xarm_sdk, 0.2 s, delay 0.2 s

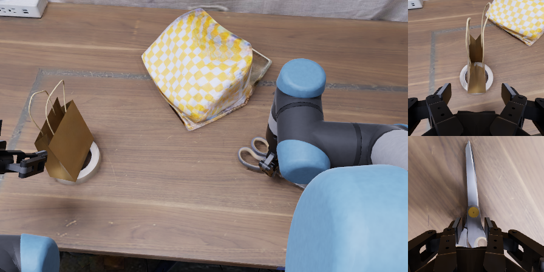R 510 -110 39, 0 0 -100, -82 57 0, 33. L 407 364 209, 63 -12 -76, -19 -98 0, 72. Camera 54 16 847, 54 4 -84, 7 -100 0
right.set_servo_cartesian([510.3, -110.4, 39.3, -180.0, 0.0, -125.0])
right.set_gripper_position(331)
left.set_servo_cartesian([406.6, 364.4, 209.5, 179.9, -40.2, -10.9])
left.set_gripper_position(722)

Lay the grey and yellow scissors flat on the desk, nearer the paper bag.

right.set_servo_cartesian([510.5, -110.4, 23.6, -180.2, -0.1, -124.9])
right.set_gripper_position(58)
left.set_servo_cartesian([406.6, 364.4, 209.7, 179.9, -40.2, -11.0])
left.set_gripper_position(726)
